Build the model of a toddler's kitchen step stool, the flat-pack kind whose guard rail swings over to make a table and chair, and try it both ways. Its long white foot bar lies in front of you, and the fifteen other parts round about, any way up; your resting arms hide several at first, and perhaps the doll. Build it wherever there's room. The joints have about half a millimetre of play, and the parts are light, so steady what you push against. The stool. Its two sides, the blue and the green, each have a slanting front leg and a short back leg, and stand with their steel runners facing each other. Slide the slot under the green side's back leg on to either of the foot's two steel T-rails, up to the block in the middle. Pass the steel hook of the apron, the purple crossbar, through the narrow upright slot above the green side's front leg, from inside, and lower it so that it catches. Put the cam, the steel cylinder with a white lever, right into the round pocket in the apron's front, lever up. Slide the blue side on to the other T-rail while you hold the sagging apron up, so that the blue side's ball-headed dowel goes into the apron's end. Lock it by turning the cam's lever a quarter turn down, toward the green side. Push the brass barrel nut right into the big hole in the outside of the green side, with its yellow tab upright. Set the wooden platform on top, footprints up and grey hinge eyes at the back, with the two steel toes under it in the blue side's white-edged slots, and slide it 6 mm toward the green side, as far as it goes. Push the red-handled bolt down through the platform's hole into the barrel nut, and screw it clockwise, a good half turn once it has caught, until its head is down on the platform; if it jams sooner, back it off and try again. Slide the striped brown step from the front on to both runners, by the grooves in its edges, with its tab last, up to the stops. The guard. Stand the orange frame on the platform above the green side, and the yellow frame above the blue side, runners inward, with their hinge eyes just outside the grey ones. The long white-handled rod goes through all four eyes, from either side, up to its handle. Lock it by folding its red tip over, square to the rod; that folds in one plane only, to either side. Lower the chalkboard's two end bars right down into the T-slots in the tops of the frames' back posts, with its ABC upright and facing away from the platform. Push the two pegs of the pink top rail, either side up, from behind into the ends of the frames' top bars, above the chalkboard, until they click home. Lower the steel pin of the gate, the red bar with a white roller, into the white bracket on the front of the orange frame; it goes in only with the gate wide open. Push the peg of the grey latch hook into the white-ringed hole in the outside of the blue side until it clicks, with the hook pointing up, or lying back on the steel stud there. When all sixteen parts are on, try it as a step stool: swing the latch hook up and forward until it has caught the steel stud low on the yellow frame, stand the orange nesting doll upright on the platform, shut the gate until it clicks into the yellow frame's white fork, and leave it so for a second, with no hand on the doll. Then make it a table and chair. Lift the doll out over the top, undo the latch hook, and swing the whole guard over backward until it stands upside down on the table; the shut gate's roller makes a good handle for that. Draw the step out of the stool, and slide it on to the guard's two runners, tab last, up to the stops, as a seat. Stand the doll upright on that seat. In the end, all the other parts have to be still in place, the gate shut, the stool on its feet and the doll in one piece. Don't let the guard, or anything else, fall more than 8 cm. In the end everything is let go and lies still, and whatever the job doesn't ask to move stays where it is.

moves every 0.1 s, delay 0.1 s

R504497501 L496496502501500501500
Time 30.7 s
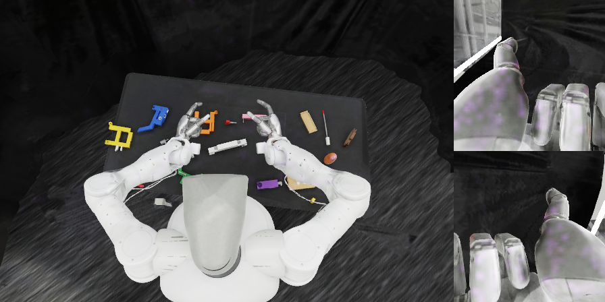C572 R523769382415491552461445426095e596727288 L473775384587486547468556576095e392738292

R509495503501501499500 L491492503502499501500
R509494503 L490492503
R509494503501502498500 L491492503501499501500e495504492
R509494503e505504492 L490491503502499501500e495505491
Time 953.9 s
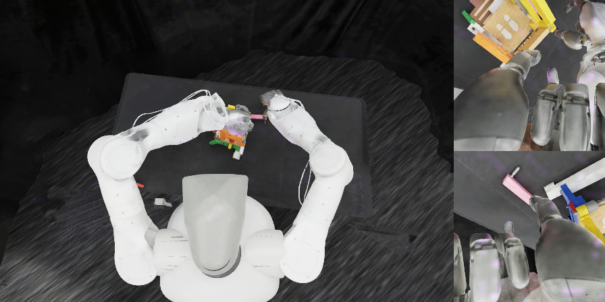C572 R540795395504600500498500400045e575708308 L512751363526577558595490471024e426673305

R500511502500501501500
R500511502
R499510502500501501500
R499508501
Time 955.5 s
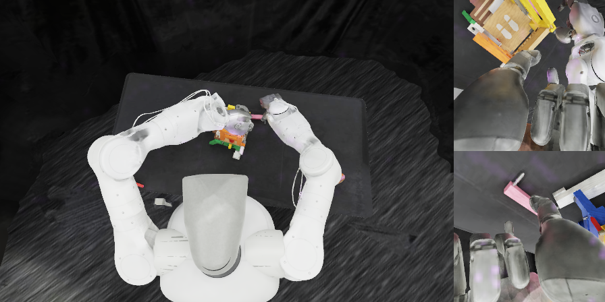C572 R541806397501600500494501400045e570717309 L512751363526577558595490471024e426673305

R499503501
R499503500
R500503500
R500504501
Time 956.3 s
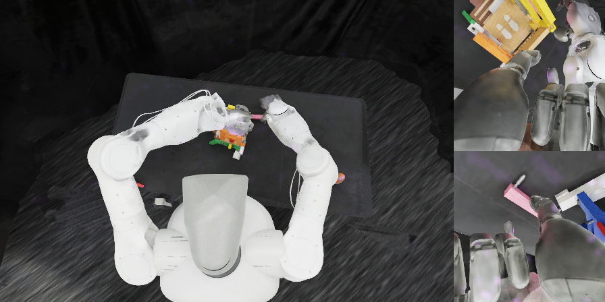C572 R541808397501600500494500400045e568719309 L512751363526577558595490471024e426673305

hold
R500504500
R499509500
R498513499
R499514500
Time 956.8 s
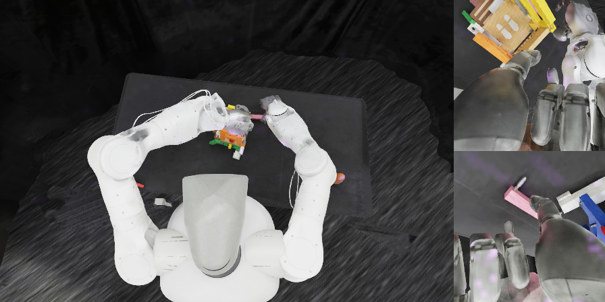C572 R541811398501600500493501400045e567721309 L512751363526577558595490471024e426673305

R500514500499500501500
R499509499
R499507499
R499508500
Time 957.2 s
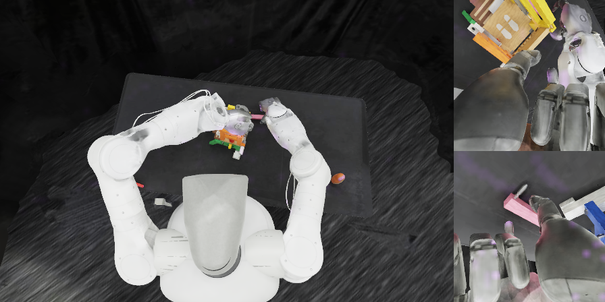C572 R541816398501600500493500400045e564725309 L512751363526577558595490471024e426673305

R498508500500500500495
R498505500500500500495
R498503500500500500491
R498502501500500500494
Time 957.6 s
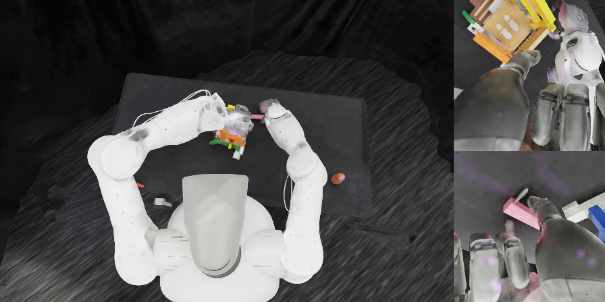C572 R540818398501600500493500400037e562727309 L512751363526577558595490471024e426673305

R497502501500500500492
R497503500500500500494
R498502500500499500495
hold
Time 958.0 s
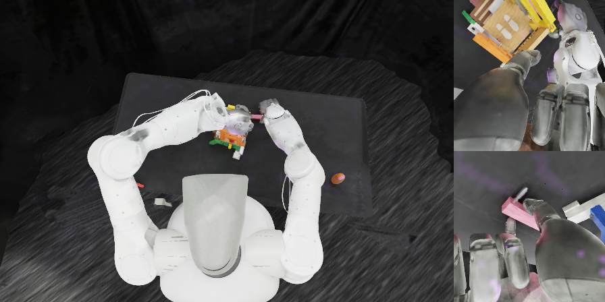C572 R540819398501600500493500400025e560728309 L512751363526577558595490471024e426673305

R499501500500500500477
R499501500500500500478
R500500500500500500486
R500500499500500500486
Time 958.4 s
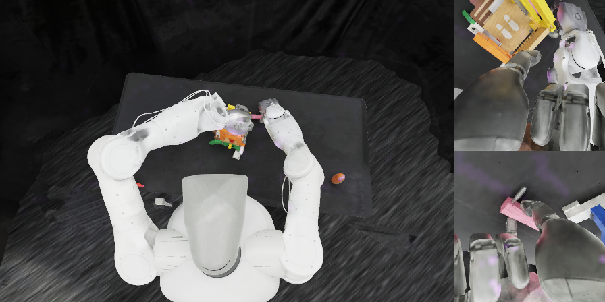C572 R539819398501600500493500400017e560729309 L512751363526577558595490471024e426673305

R500500499500500500486
R500496500
R500492500
R501487501
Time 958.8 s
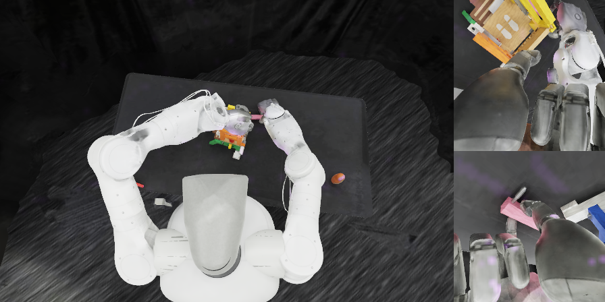C572 R539818398501600500493500400017e561727309 L512751363526577558595490471024e426673305

R501486501
R501485501
R501490500
R501492501
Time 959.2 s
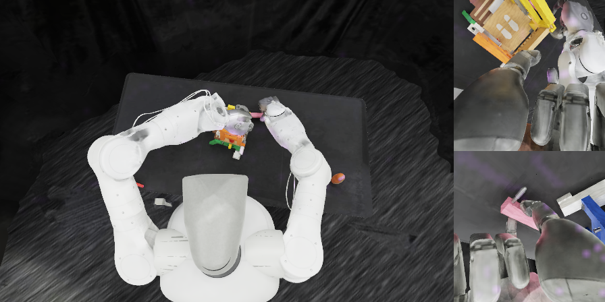C572 R539813398501600500493500400017e564723310 L512751363526577558595490471024e426673305

R500492500
R500494501
R501498500
hold
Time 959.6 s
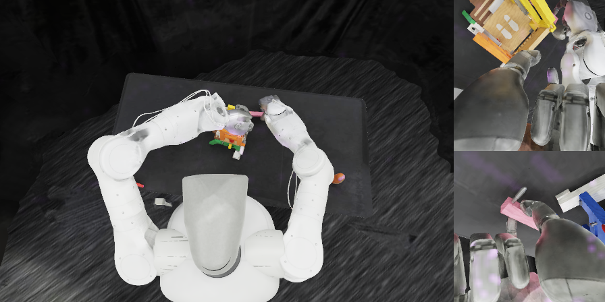C572 R539811398501600500493500400017e566721310 L512751363526577558595490471024e426673305

hold
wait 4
R499497503501500502490 L499495497499499499500
R498494506501501504490 L498489494499498497500
R498494505501501504490 L498488494499498497500
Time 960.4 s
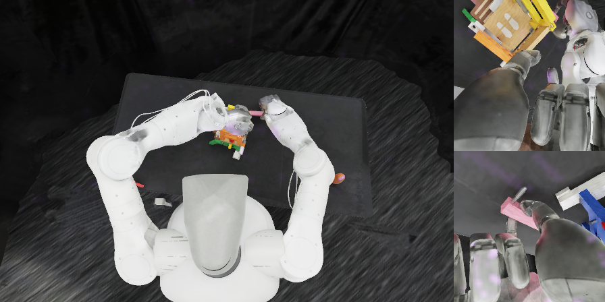C572 R539810399499600501493501400017e566721310 L512749362526578557595488472024e425673305

R498494504501500504490 L499489494498498498500
R498494504502500505490 L500488494497498498500
R498493504502501505490 L500487494498498497500
R498494503501501505490 L499487494498498497500
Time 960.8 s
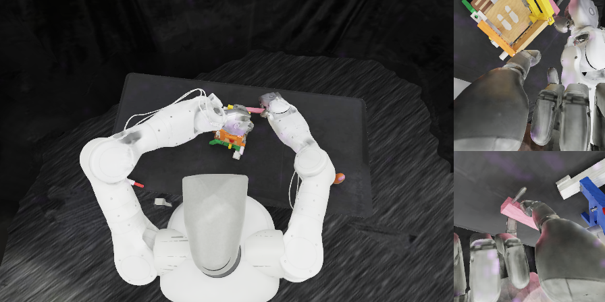C572 R538807401492600504492503400017e567721309 L512744360527578556596484476024e422671302

R498493503502500505490 L499487494498498497500
R499493503502500505490 L499488493498498497500
R499494503501500504490 L500490494498498497500
R498494502502501504490 L501489495497497497500
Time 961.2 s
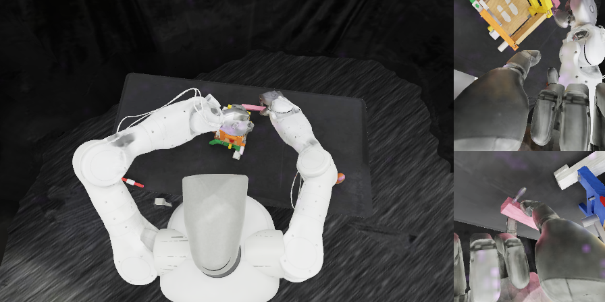C572 R538804402485599506491505401017e569721309 L511739357529579554596479479024e418669300

R498493501502501506490 L501488494496497496500
R499491502502501506490 L501487494497497496500
R499491502502500506490 L501488494497497496500e497493493
R498492502502500506490 L501487494496497496500e498493493
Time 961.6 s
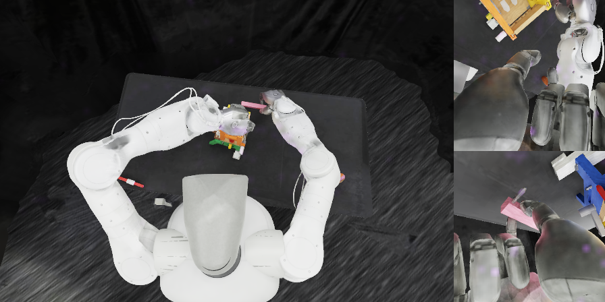C572 R537801403478597510489507401017e571720308 L512734355531580551595473485024e416668298

R499492501502501506490 L501487494496497497500
R499496500501501503490 L500493496498498498500
R499495500501500504490 L501493496498498497500
R498491499502500506490 L502489496496497496500
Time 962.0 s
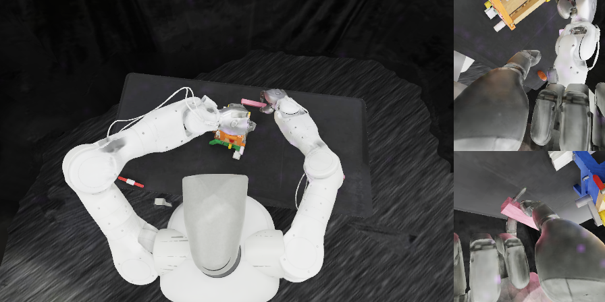C572 R537798404471595513488509401017e574720307 L512730352533581549594468489024e415666296

R499490499503501507490 L502486495495496496500
R499489500503501507490 L501487494495496496500
R499491499502501507490 L501488495496496496500
R499490498503501508490 L502488495495496495506
